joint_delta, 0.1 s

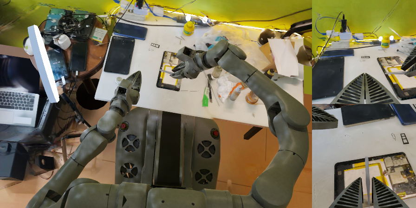R joints -18 -36 -75 -84 35 -47 44, 596 4 28, 15 51 -85, 96 -28 0, 21. L joints 106 41 9 -132 -40 29 19, 557 161 68, 90 -24 -37, -26 -97 0, 0. Camera -24 49 1215, 36 2 -93, 8 -100 1

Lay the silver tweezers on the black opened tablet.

R506493504487504489501509
